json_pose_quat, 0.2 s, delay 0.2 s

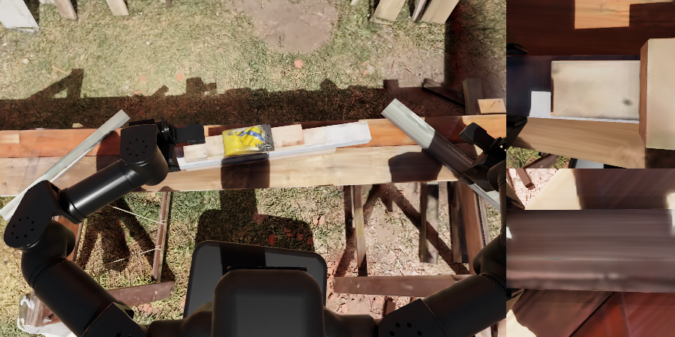R 402 -679 9, 1 1 -100, 69 -72 0, 68. L 458 263 59, 1 0 -100, -99 -12 -1, 63. Camera 158 13 1015, 26 -1 -97, -2 -100 0
{"right": {"position": [0.402, -0.679, 0.009], "rotation": [0.004, -0.928, -0.373, -0.008], "gripper": 0.068}, "left": {"position": [0.458, 0.263, 0.059], "rotation": [0.003, -0.748, 0.663, -0.001], "gripper": 0.063}}

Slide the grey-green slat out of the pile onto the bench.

{"right": {"position": [0.405, -0.676, 0.008], "rotation": [0.005, -0.927, -0.376, -0.009], "gripper": 0.027}, "left": {"position": [0.456, 0.263, 0.054], "rotation": [0.003, -0.748, 0.664, 0.002], "gripper": 0.022}}
